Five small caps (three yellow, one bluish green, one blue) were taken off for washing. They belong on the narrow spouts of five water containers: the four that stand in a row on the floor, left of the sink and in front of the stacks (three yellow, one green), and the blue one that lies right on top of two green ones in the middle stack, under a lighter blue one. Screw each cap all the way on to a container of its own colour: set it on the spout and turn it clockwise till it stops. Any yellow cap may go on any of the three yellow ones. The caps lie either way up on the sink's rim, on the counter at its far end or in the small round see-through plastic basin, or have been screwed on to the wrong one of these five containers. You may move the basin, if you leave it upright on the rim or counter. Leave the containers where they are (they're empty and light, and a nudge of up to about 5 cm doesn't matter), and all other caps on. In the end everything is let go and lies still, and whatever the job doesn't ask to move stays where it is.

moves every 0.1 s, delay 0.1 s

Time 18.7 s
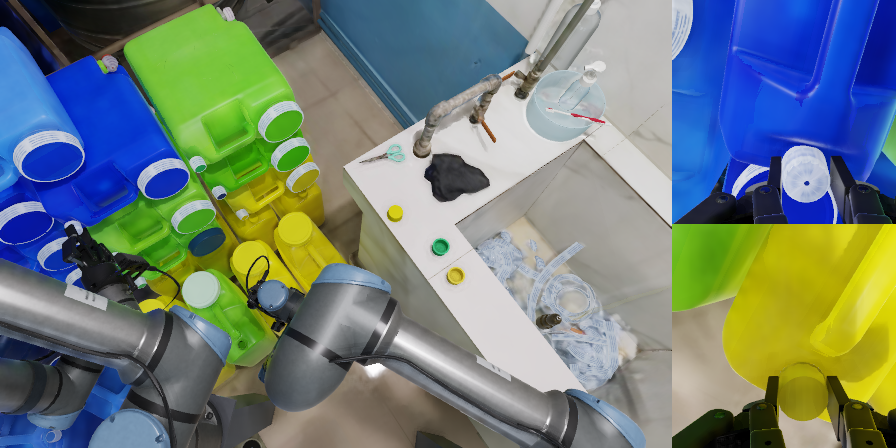C570 R457837298500600500556500583032 L348725330442500581504600502032

R498498501500561500490 L501501498468500547490
R498498501500558500490 L501501499477500533490
R498498501500554500490 L500501499485500522490
R498498501500538500490 L500500499494500508490
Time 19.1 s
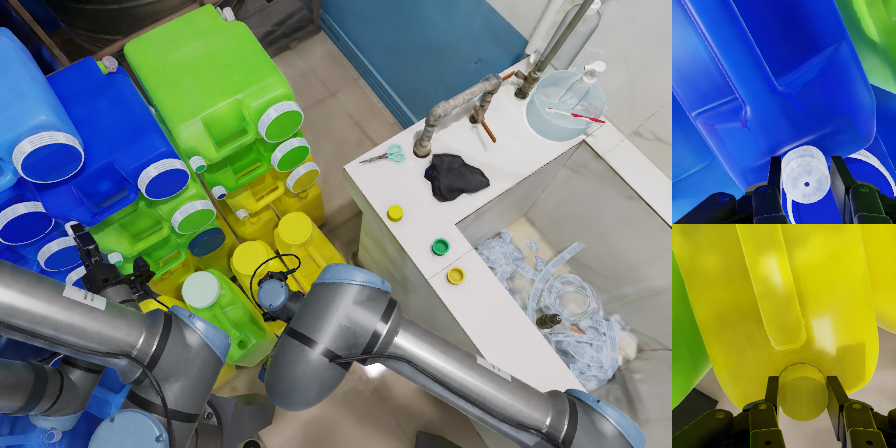C570 R457837298501600500597499523032 L349726330442500581460587471032

R498498502500524500490 L500500499498500504490
R498498502500509501490
R498498502500504501490
R498498501
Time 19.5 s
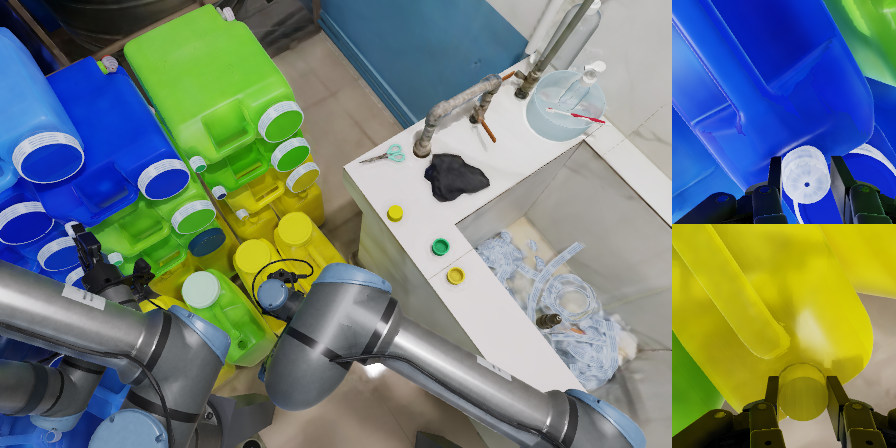C570 R457837298500600500600500502032 L349726330442500581457585469032

hold
hold
R498499501
R499499501
R499499501
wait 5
R499499501500500500524 L500500500500500500514
R499499500500500500524 L500500500500500500510
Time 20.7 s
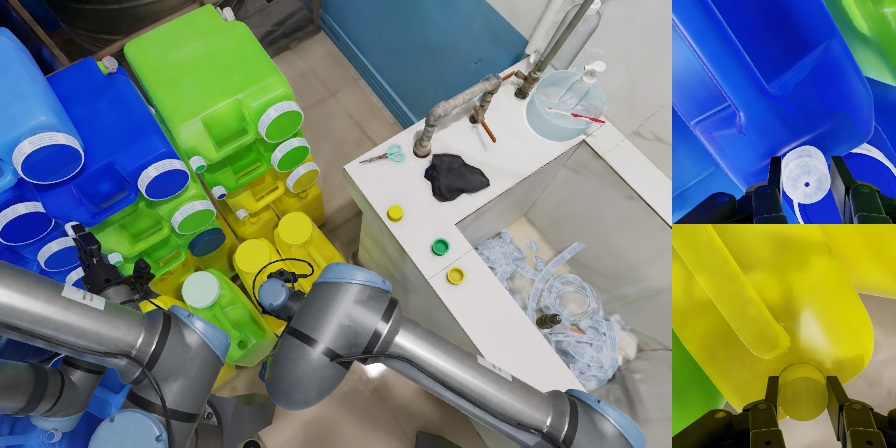C570 R457837298500600499600500502032 L349726330442500581457585469032

R499494500500500500524 L503500495500500500510
R500488500500500500517 L506500491500500500507
R501478500500500499505 L504501484
R502472500 L500501481
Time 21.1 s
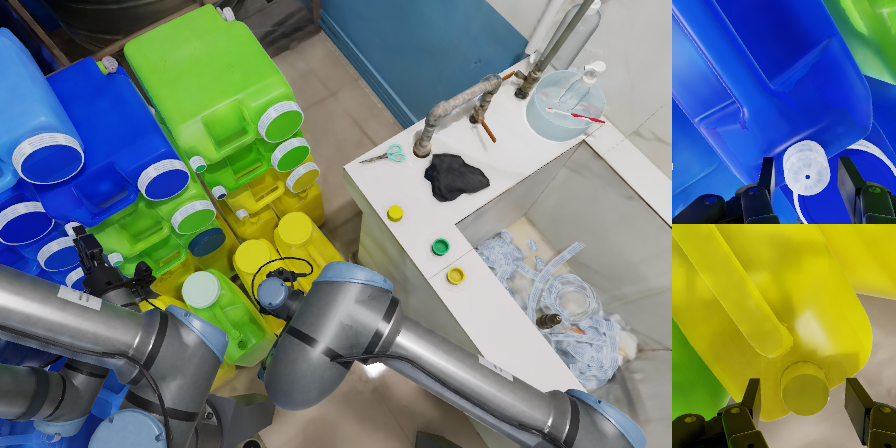C570 R456833298500600500600500502055 L350725327442499581456585469042

R508461501500499499500 L491503476499500497500
R514456502 L485505474499500496500
R523445505500497500500 L487517477500501485500
R527440506500497500500 L494527482501502476500
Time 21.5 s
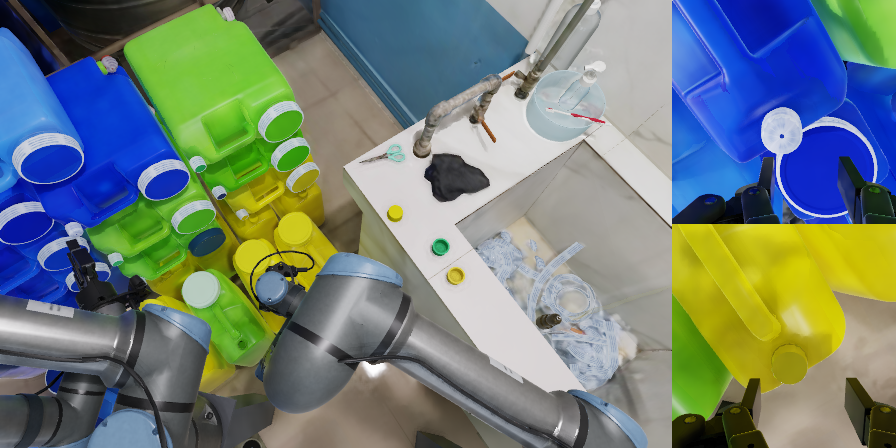C570 R461817299501600500600499503055 L346728318442504581462587469042

R532434507500495500500 L507531489503502462500
R533433506500496500500 L514528492504501457500
R534433506500495500500 L523518494505499451510
R534432505499495500500 L525511494505497450510
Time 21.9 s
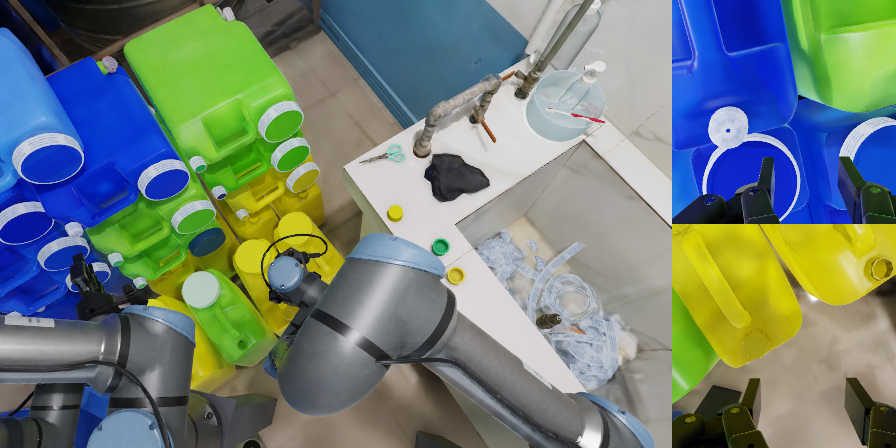C570 R472792302500600500600500509055 L351739314452528583512596475042

R534433504499494499500 L529498494504495450509
R535433503499494499500 L531494493502494450500
R535433502500493499500 L536487493499495450500
R536433502500493500500 L539486492497495450500
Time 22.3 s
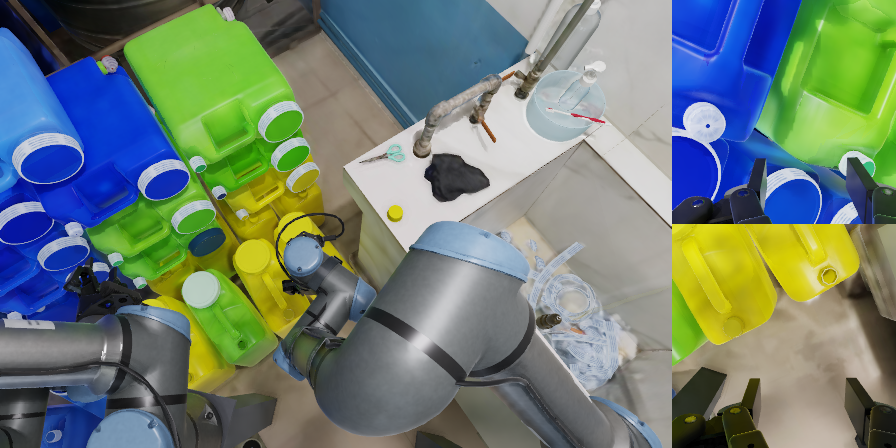C570 R485767304501600499599499517055 L363737312472550582569570481052

R536434500500492500500 L545483492494497452500
R536434500500491500500 L548483491492499454500
R536434498500490500500 L551482490490503458500
R537434497500489500500 L552482490489505461500
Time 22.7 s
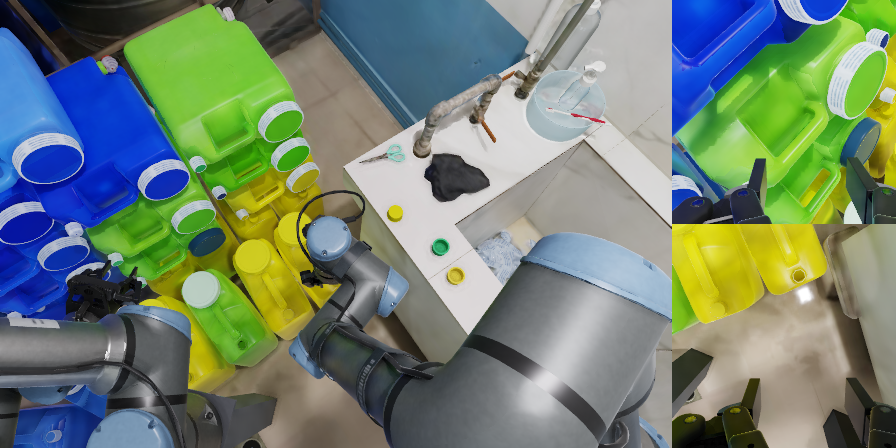C570 R497742305500600500596500528055 L380731309505563577596517480052

R540436496500488500500 L553482489488508464500
R542438496500487499500 L553482489488510466500
R548442498500487499500 L552482487488513468500
R552446500500487500500 L552481487488514469500
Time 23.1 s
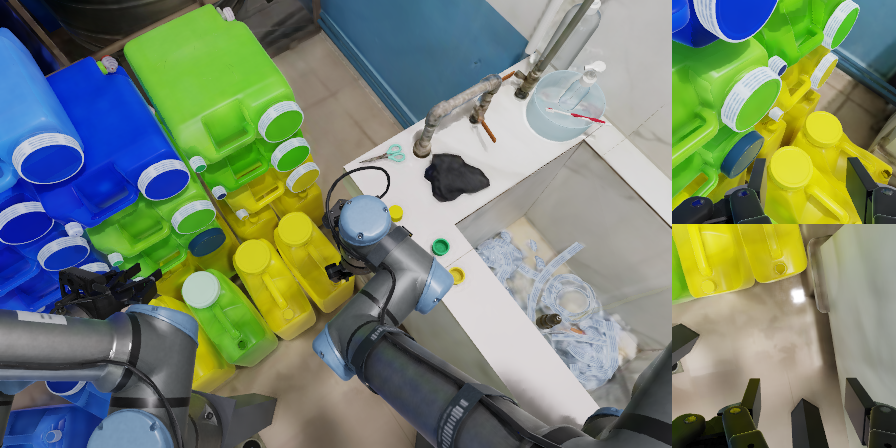C570 R512719304501600500590499543055 L400724306543563565590470469052

R560455506500490500500 L550480486488516471500
R564463510500492500500 L548479487488517472500
R567475515500496500500 L546479487487518474500
R565481517 L544478487487519475500
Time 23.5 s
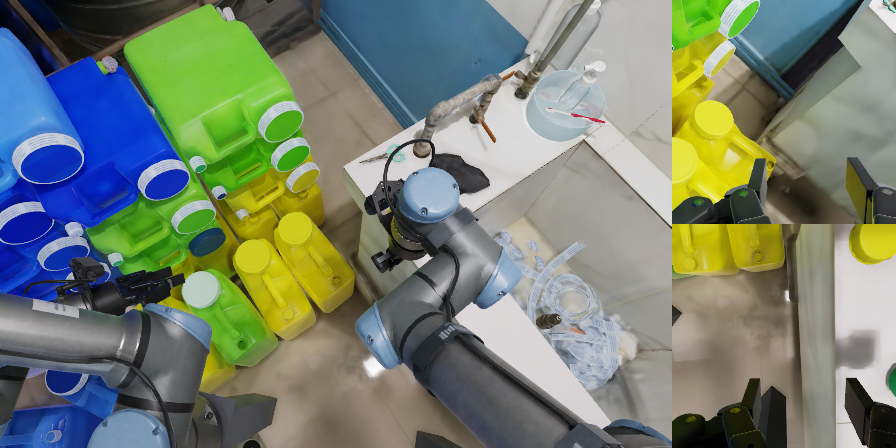C570 R535704308500600500585499552055 L418716301575549544565436460052

R553489515499501500500 L542478487486520476500
R542492512 L540477487486520476500
R524497507 L539477489483520477500
R514499503 L538477490483521478500
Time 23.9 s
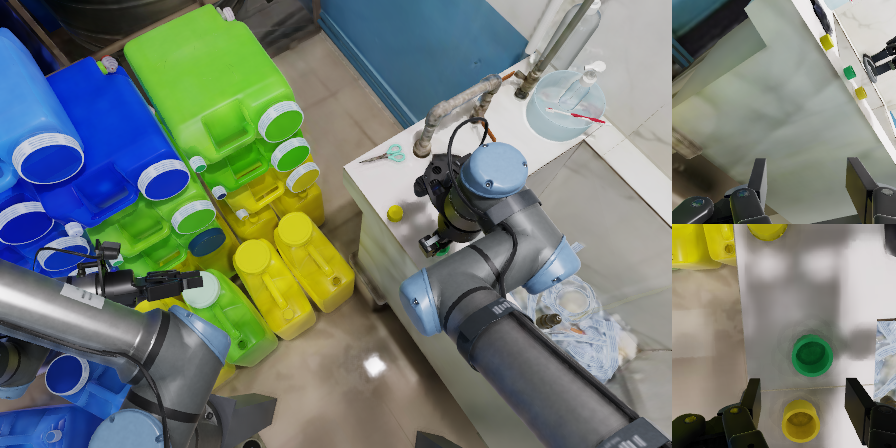C570 R552701313500600500586500552055 L433708297595528516532414461052

R503500500 L537477492481522479500
L536477493480523480500
L535477496477523483500
L534478499477523485500
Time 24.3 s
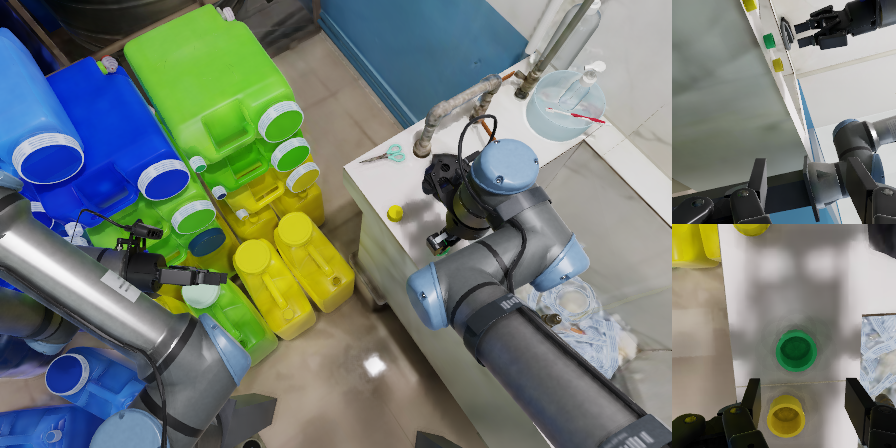C570 R553701313500600500586500552055 L447700295599502484498402480052

L529482501479519489500
L525486502483516491500
L515493501489509495500
L509496501494506497500
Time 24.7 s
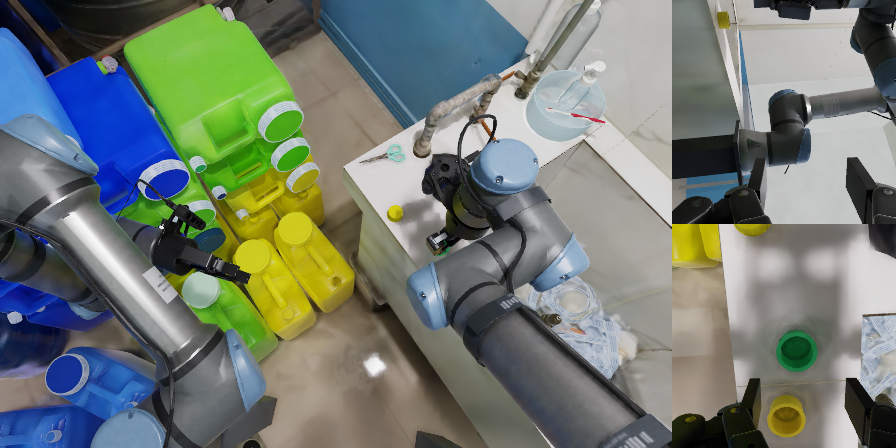C570 R553701313500600500586500552055 L456694295592484465484401504052

L502499501
hold
hold
hold
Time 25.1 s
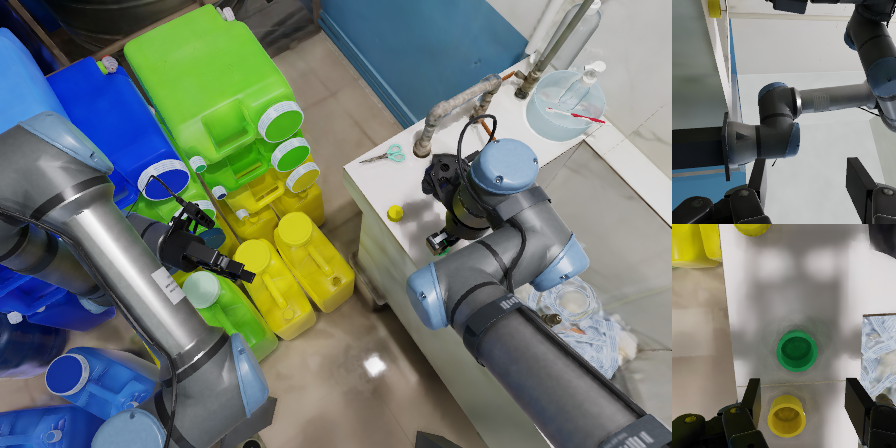C570 R553701313501600499586500552055 L457694296592482464484402507052

R500503501
R500506501
R499515503
R498523503
R498530504500501500500
R497531504
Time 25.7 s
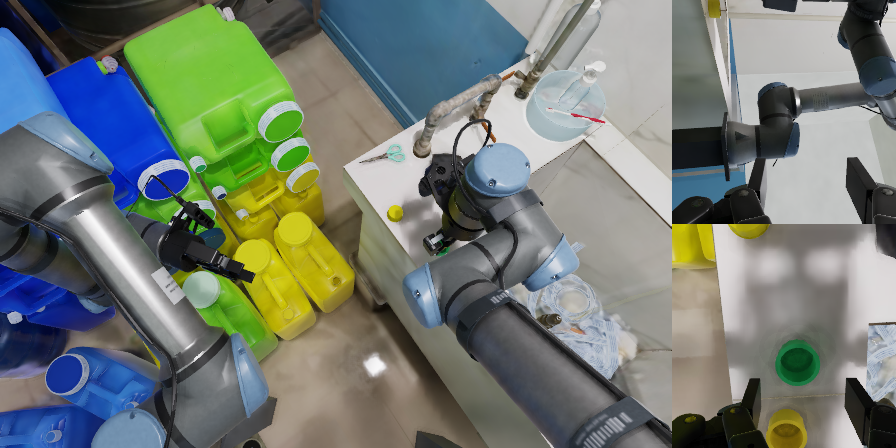C570 R552708314500600500586500552055 L457694296592482464484402507052

R498525503
R498519501
R500509500500500500460
R500504500500500500460
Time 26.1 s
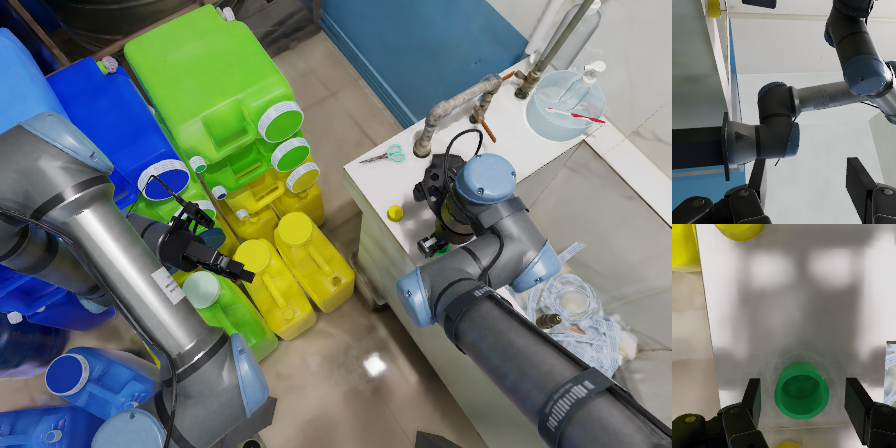C570 R551715315500600500586500551055 L457694296592482464484402507052

R501500500500500500460
R501500499500500500461
R501498499500500500469
R501496499500500500469
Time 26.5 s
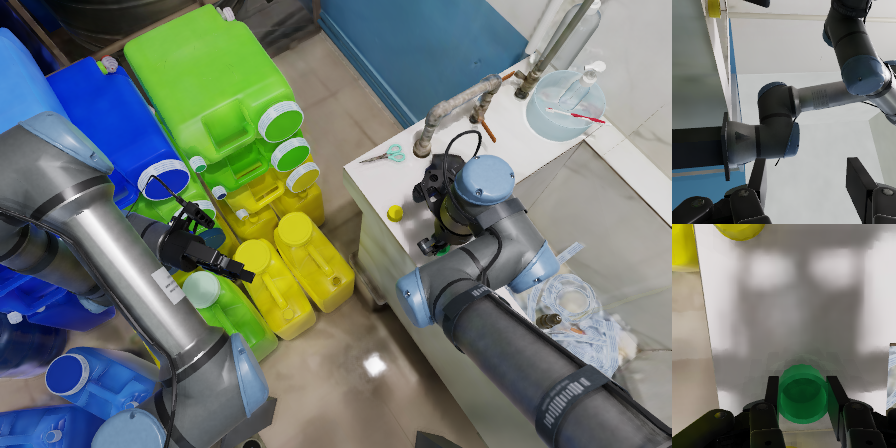C570 R551715315500600500586500551032 L457694296592482464484402507052

R501486500500500500469
R500478500
R500474501
R500477500
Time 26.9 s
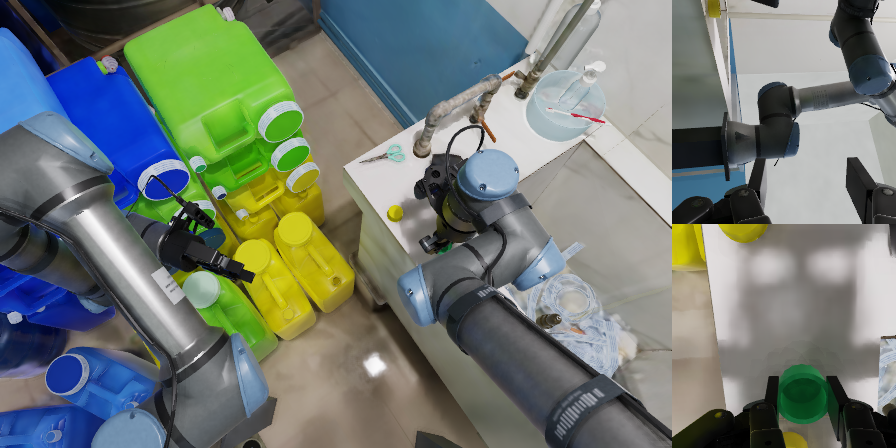C570 R551709315500600499586500551032 L457694296592482464484402507052

R500485501
R500491500
R500498500
hold
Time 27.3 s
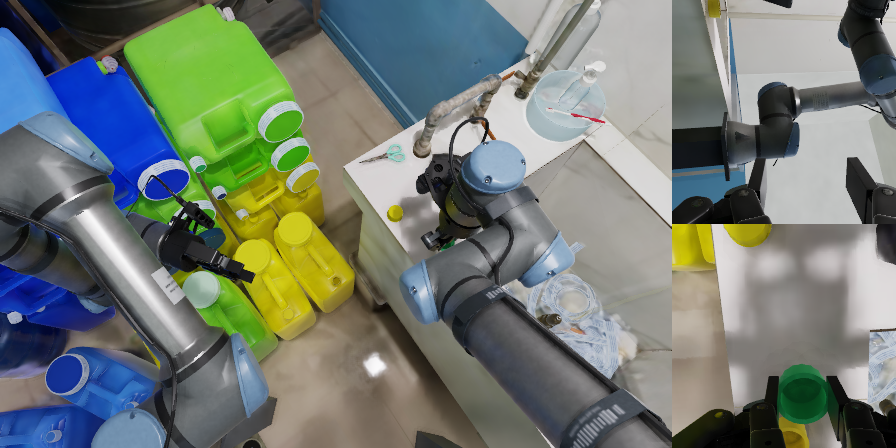C570 R551705315500600500586500551032 L457694296592482464484402507052

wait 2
R495498499502499502490
R489497498503498503490
R472496492508495509490
R458495488512492513490
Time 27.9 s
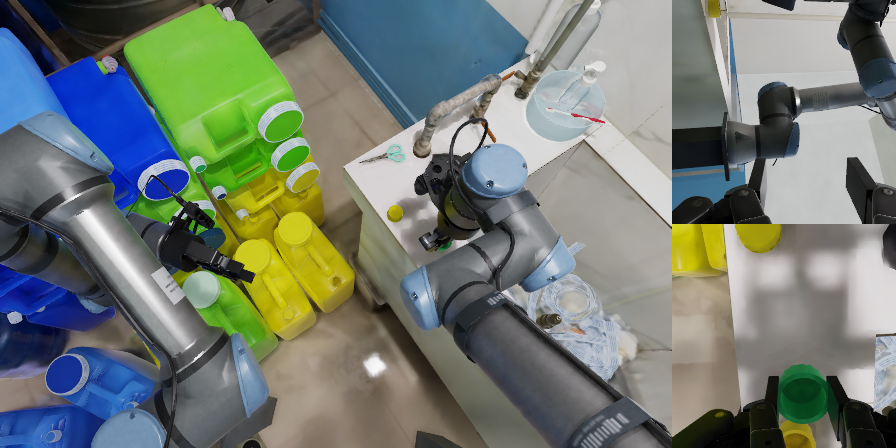C570 R547705315496600503585502553032 L457694296592482464484402507052

R444495483517490519490
R440497483518489520490
R439498482519488522490
R440498484519488522490
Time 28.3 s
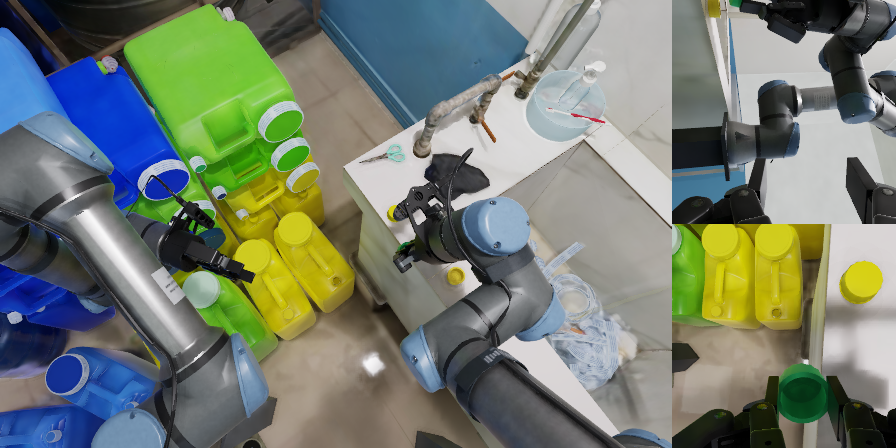C570 R525703308469592523575509565032 L457694296592482464484402507052

R442497484519488522490
R443495485518488522490
R446491485518488522490
R447489486519488522490
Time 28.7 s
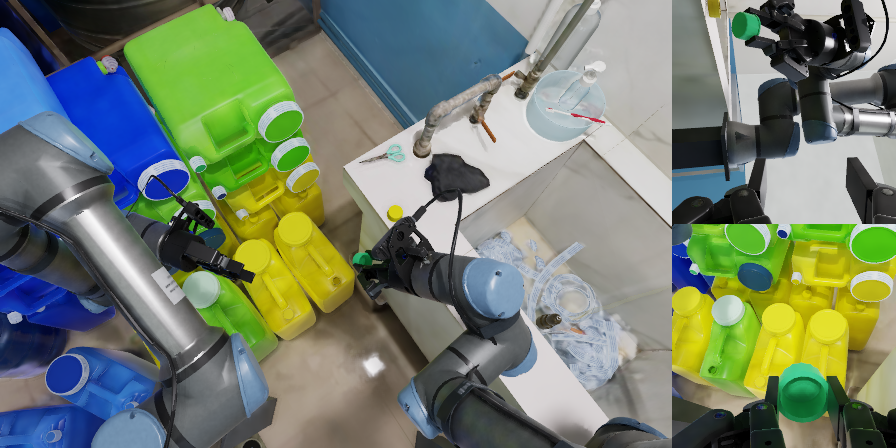C570 R504700303440572535561512579032 L457694296592482464484402507052

R449487485519488521490
R449487484519489521490
R451487484519489521490
R450487484519490521490
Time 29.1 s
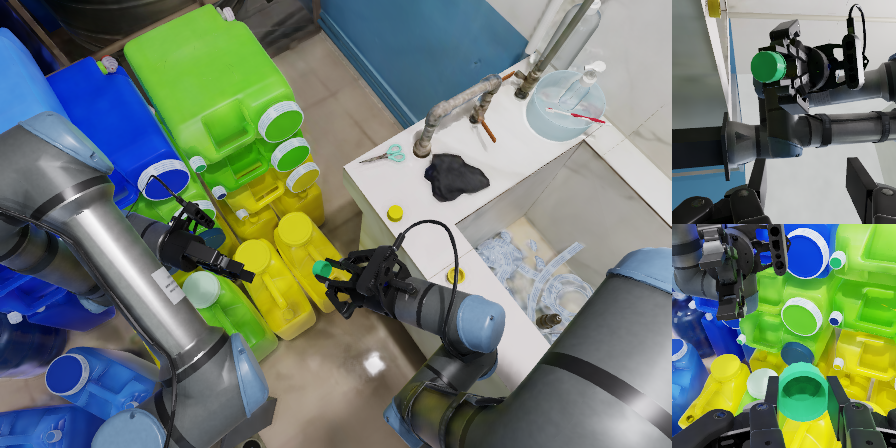C570 R485695297418542539546507589032 L457694296592482464484402507052

R459489486515492517490
R467491487511494514490
R482495493506497508490
R490498496503498504490
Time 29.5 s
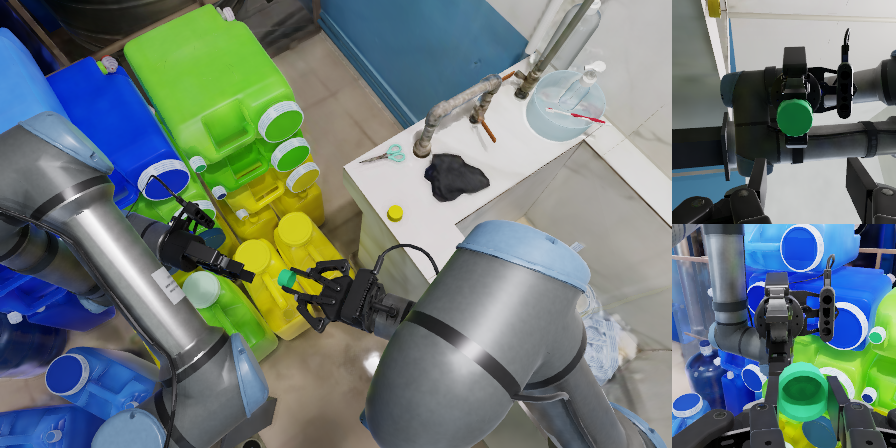C570 R472691292409519536537500593032 L457694296592482464484402507052

R497499499
hold
hold
hold
